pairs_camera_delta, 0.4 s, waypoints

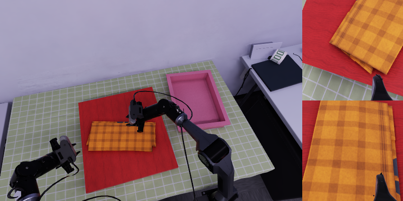R -106 96 919, -76 32 57, -7 -91 41, 34. L -317 204 802, 34 -12 93, 53 84 -9, 29. Camera 1015, 0 -52 -86

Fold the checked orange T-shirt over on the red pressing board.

R: position x=+103 y=-42 z=-27 rotation rx=-4.6 ry=+13.2 rz=+21.9 grip=+1 | L: position x=+0 y=+0 z=+0 rotation rx=-0.1 ry=+0.0 rz=-0.1 grip=+1
